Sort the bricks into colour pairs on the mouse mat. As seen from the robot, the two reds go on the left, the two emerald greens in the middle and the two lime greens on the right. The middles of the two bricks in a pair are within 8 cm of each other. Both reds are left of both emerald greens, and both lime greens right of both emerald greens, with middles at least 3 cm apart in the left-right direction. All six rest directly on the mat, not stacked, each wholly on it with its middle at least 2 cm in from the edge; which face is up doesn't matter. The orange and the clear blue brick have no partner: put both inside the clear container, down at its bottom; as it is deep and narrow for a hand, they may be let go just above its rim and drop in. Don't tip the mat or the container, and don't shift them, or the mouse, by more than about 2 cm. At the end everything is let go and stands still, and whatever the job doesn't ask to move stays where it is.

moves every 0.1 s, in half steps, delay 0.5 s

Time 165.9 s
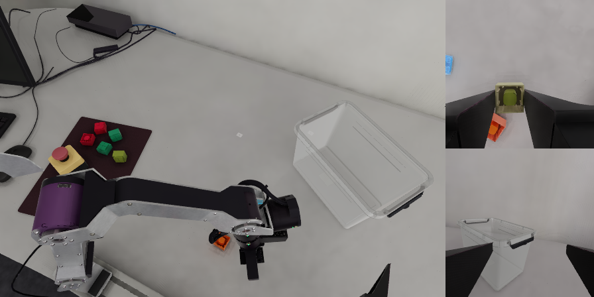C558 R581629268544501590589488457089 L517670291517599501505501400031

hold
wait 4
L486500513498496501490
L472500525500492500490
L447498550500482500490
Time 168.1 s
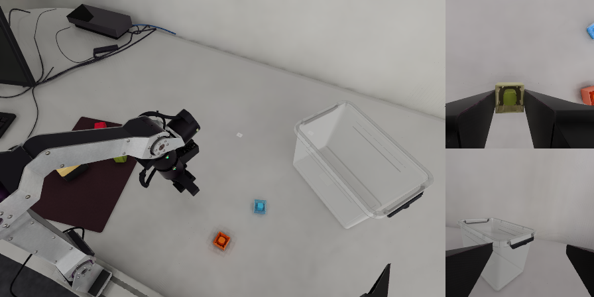C558 R581629268544501590589488457089 L467668336511598514577500436031

L390526598498454501490
L416550574496468502490
L438566556498478501490
L470568526496490500490
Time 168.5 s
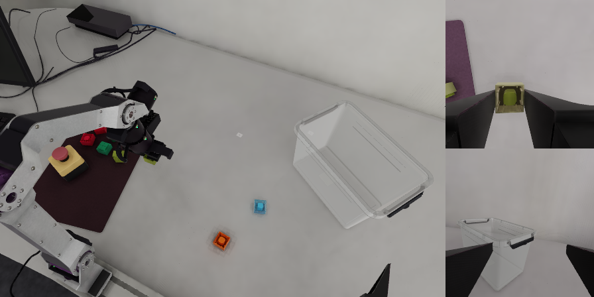C558 R581629268544501590589488457089 L448667352506598518594500466031

L486560509496496500490
L496542502
L497532499
L498522496
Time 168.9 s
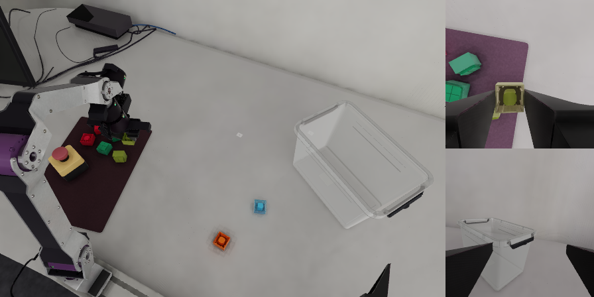C558 R581629268544501590589488457089 L429673370501598519600501492031

L497516495
L498508496499500498523
L498506496499498498523
L496504497498498501520
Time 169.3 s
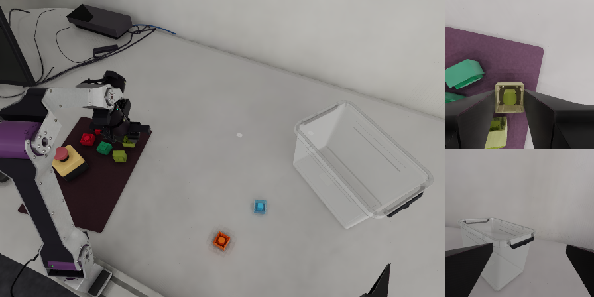C558 R581629268544501590589488457089 L428680372501598519600501494031

L499504498
hold
hold
hold
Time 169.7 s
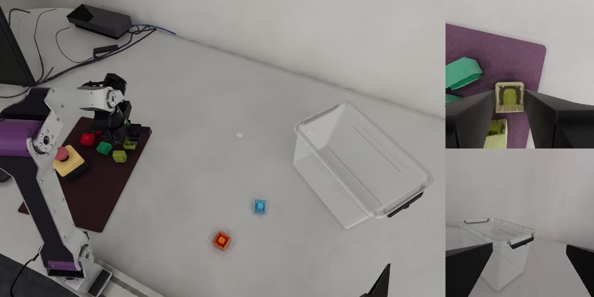C558 R581629268544501590589488457089 L428681372500598518600501494041

hold
hold
R498498505 L499482498
R495496509 L499464498
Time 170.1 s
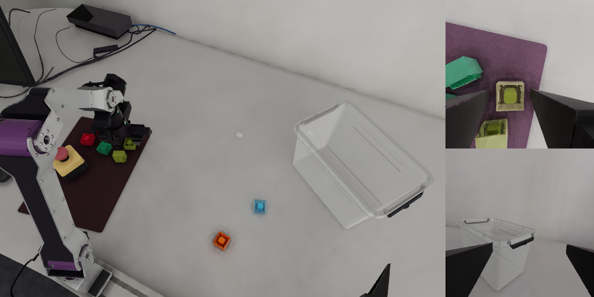C558 R581629268544501590589488457089 L427682372500598518600501494052

R485498525496498502500 L497438495502500499500
R480500536493496503500 L495414498509498500500
R463508556483492506495 L474406475518488500500
R456518566475492508495 L457408452525480501500
R440532578466486512491 L434420423529474504500
R435544582460488515494 L427430409534470506500
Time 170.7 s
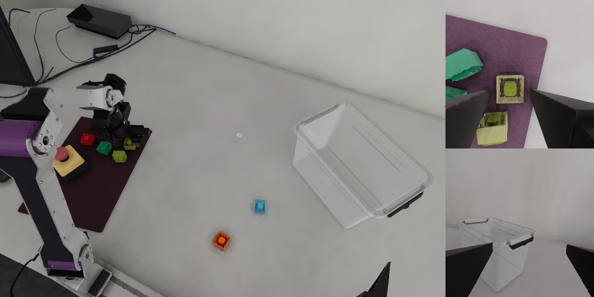C558 R581629269545501589589488455089 L427680370500599515600501494052

R426556587452488516489 L426438407534470506500
R417566587446486517491 L431442409533472504500
R406578581440484518486 L442452426526478503500
R400584577436486520490 L450460438521482503500
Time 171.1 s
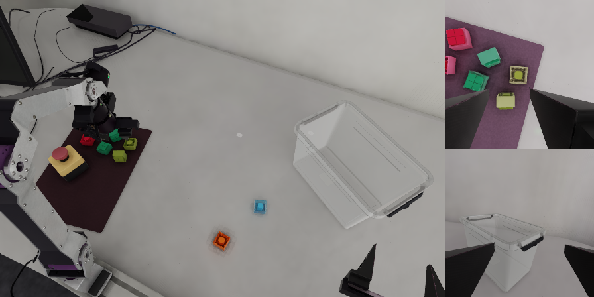C558 R576630278543511590590488458083 L422665364498597525600501503052

R390588571434484521486 L466472457514488502500
R386590564433484521490 L475482467507492501500
R387584557438486519495 L489490486
R392576557443486519500 L497496493
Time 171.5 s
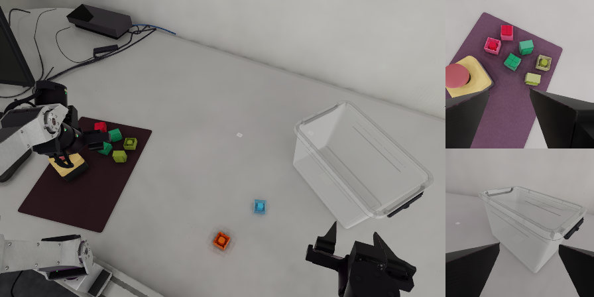C558 R562640293533543584594489468070 L409654348489590541598502522052

R411560550456490515500
R431546547469494510500
R453530532480496505500
R467518525488496503500
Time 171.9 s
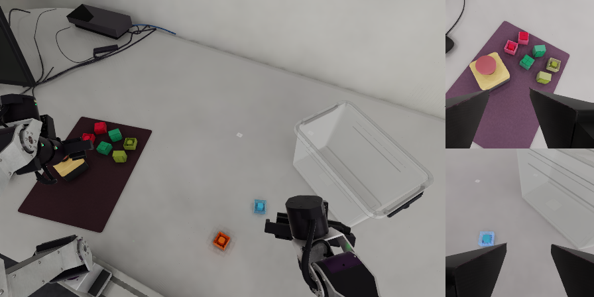C558 R540658306515581556598494482054 L402650340485587547596501529052

R482510513495498503500
R492504506
R496502500
hold
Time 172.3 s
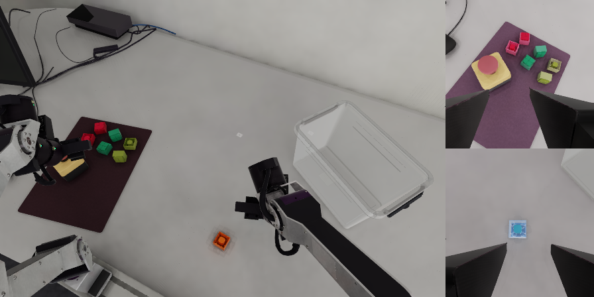C558 R527667313506593537599498488054 L402649340485587548596501529052

hold
hold
hold
hold
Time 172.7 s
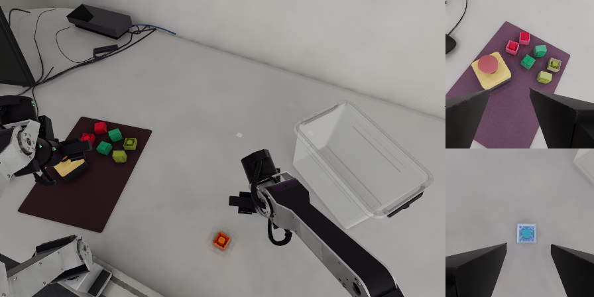C558 R524668315504594534599499489054 L403649340485587548596501529052

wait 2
R499518507
R500536513
R501558520
R505572520
R505564515
R510552511
R508532507
R507522505
R506510504500498500460
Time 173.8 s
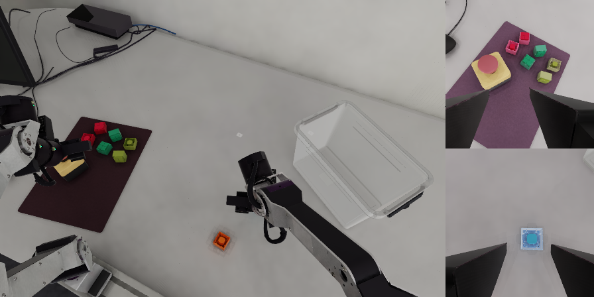C558 R523674318503594535599500489054 L403649340485587548596501529052

R507504501500498500460
R508500498500500500460
R506498499499500498469
R505480496499500498469
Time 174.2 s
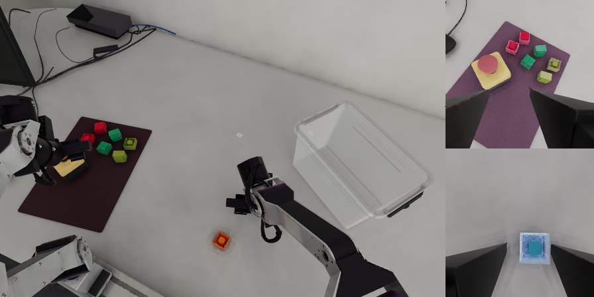C558 R523683320504594534599500489054 L403649340485587548596501529052

R505462493500500500469
R505440491
R502426495
R501438497
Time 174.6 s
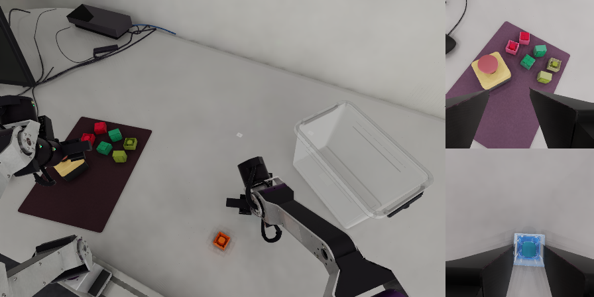C558 R523683320503594534600500490031 L403649340485587548596501529052

R500454500
R502476499
R502490499
hold
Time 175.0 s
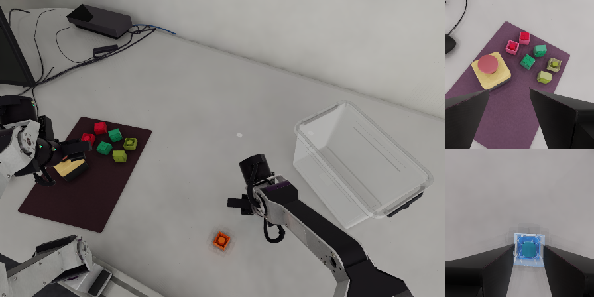C558 R524677318504595532600499490031 L403649340485587548596501529052

hold
R505482502
R512466506504500498490
R519434515508502498490
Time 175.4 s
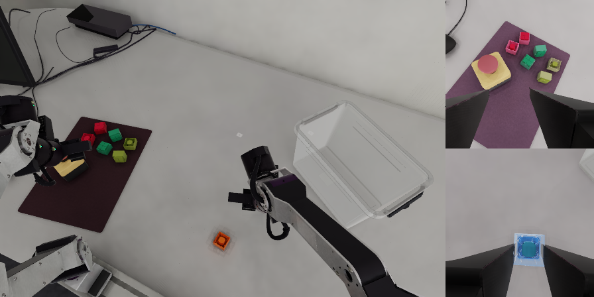C558 R524670318503594534600500490031 L403649340485587548596501529052

R527412518510502497490
R548390530514504498490
R560378537517504498490
R581384548520506499490
R592394553520506499490
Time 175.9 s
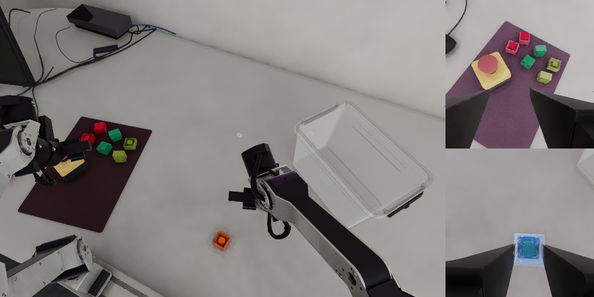C558 R525665318504594533600500490031 L403649340485587548596501529052

R608420559517506498490
R617440563517506498490
R622470563514508498490
R621492561513508498490
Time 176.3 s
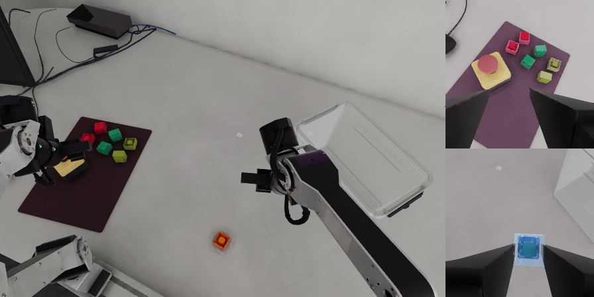C558 R532648323505592540599499490031 L403649340485587548596501529052

R600506551510504497490
R585512543506504499490
R560512531
R545508525504502498490
